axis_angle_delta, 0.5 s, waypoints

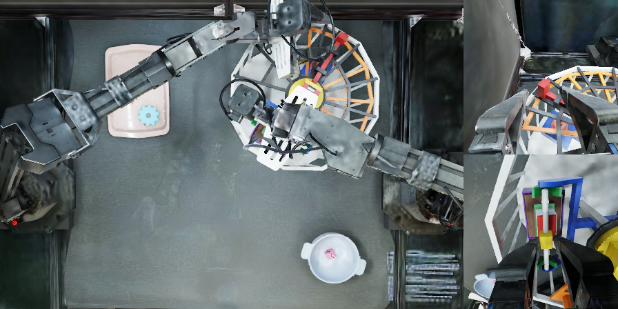R 136 -106 166, -1 2 -100, 87 -50 -2, 16. L 317 -186 216, 8 -96 -27, -100 -9 2, 40. Camera 113 0 897, -3 -1 -100, 0 -100 1

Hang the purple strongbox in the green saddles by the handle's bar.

right position: -0.3 0.2 -2.5; rotation: -0.69 0.64 0.34 1.3; gripper: 0.0
left position: -0.1 0.0 0.0; rotation: -0.04 0.77 0.64 0.1; gripper: 4.0
